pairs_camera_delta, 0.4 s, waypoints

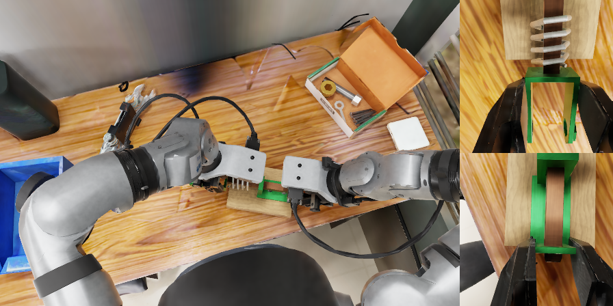R 115 68 667, -50 21 84, 14 -94 32, 26. L -16 43 666, 22 35 91, -18 93 -31, 38. Camera 698, 0 -31 -95

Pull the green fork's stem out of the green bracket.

R: position x=+15 y=+2 z=+2 rotation rx=-0.2 ry=+1.7 rz=-0.1 grip=-26 | L: position x=-28 y=-5 z=+3 rotation rx=+0.6 ry=-2.2 rz=-0.5 grip=-38
